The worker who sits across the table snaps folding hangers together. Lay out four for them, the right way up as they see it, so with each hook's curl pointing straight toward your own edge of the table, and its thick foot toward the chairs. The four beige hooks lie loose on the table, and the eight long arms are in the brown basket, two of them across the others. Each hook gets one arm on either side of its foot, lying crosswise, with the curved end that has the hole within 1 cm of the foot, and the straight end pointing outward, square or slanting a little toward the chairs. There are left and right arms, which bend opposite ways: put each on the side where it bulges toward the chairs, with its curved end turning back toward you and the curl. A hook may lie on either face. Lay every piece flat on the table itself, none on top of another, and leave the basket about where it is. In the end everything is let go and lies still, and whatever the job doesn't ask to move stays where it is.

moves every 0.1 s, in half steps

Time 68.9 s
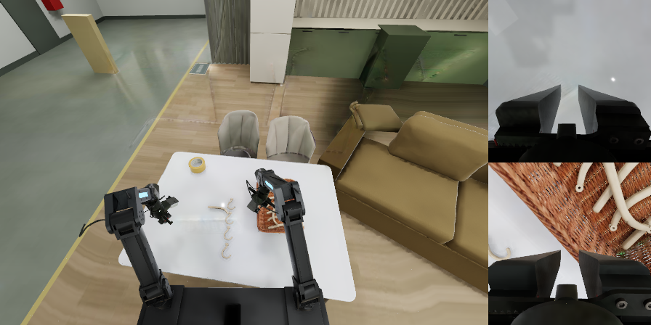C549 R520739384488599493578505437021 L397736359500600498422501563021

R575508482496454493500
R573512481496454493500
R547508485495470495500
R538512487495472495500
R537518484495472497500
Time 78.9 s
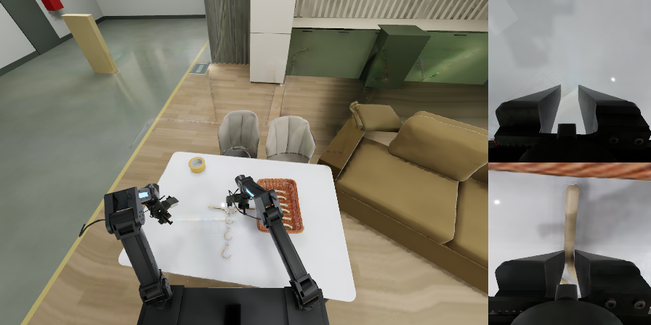C549 R496762393486599497502497400010 L397736359500600498422501563021

R490504498
R497502497
hold
hold
hold
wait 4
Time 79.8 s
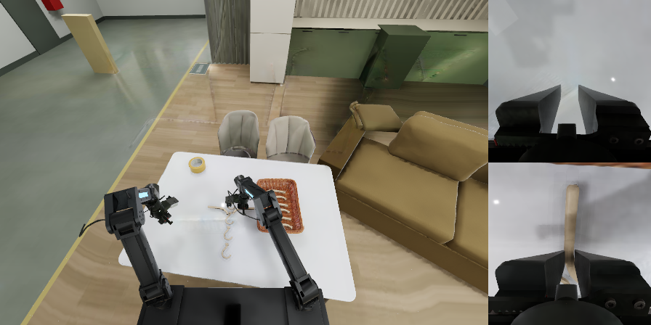C549 R495762393486599496502497400010 L397736359500600498422501563021

R500500500500500500514
R500500500500500500511
R500500498500500500508
hold
hold
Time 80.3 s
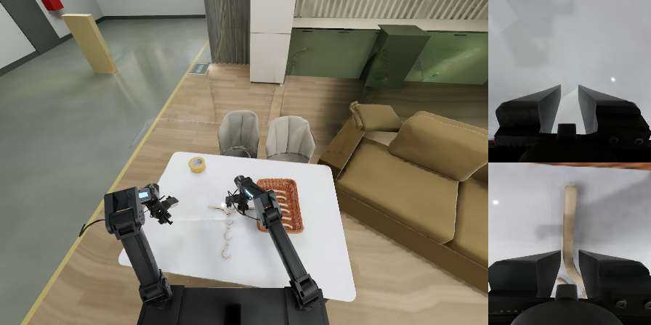C549 R495763392486599496502496400020 L397736359500600498422501563021

hold
R500470502503502503500
R501442502503502505500
R516410512508504510500
R535396517509506515500
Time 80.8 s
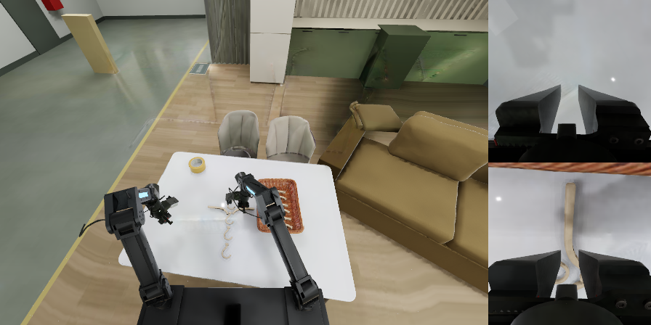C549 R497752392483598498500498400020 L397736359500600498422501563021

R557420520509506515500
R566446523509504513500
R565464518508502510500
R564472518507500512500
R566478523507500512500
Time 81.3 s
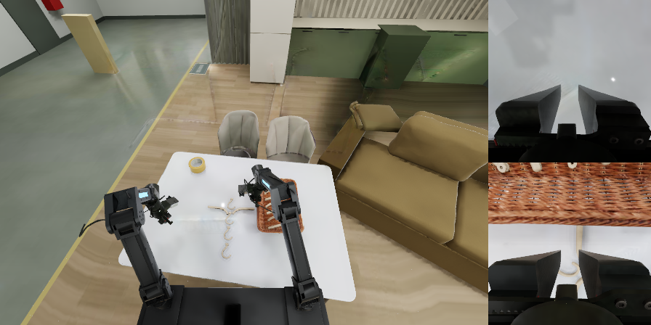C549 R512740396473596504495503400020 L397736359500600498422501563021

R572484524507502512500
R573490520507502512500
R571492520507500512500
R571494522507500512500
R571498522507500512500
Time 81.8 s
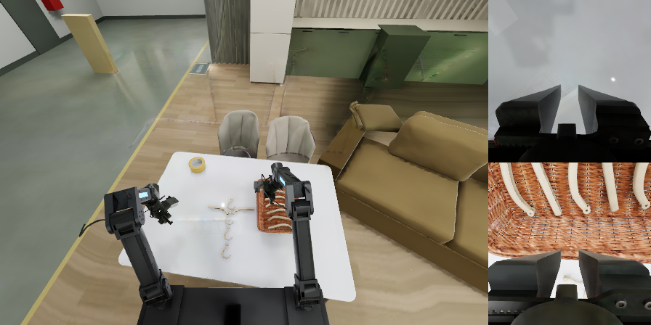C549 R530739401465593509491506401020 L397736359500600498422501563021

R571502522507500512500
R569506521507500512500
R567518521507502512500
R565524522507502512500
R559528521505500512500
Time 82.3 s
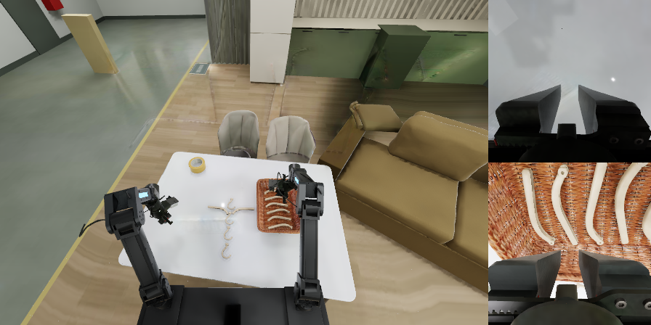C549 R547742406457589515487511401020 L397736359500600498422501563021

R538518514504500507500
R520522509502498507500
R508526508502498507500
R511532507502500507500
R515526506
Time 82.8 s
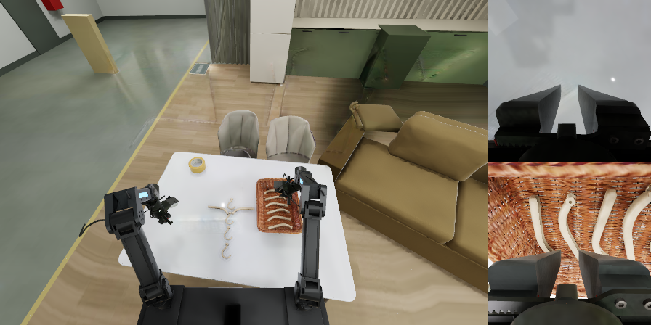C549 R552748408453587517486512402020 L397736359500600498422501563021

R510518509503500505500
R506516508
R505516505501500504500
R507516504
R507514504503500505500
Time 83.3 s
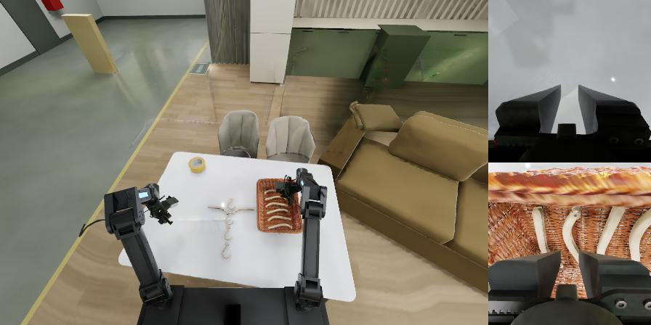C549 R553752410451585518485513402020 L397736359500600498422501563021

R507512504
R503508503
R500504500
hold
hold
R500506502500500500506
